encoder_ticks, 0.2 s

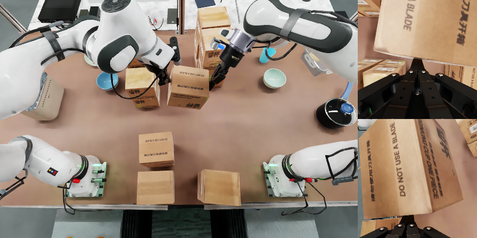R joints 9 -6 24 -119 47 97 -55, 290 -102 382, -50 50 -70, 78 -8 -62, 0. L joints -30 -14 -23 -120 -14 119 36, 306 69 411, 5 -25 -97, -99 -11 -2, 0. Camera -96 15 1025, 36 1 -93, 0 -100 -1
2152,1974,2321,693,2584,3156,1426,0,1710,1886,1787,686,1887,3403,2455,0

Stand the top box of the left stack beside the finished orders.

2151,1943,2310,668,2618,3134,1379,0,1694,1922,1749,702,1893,3438,2402,0
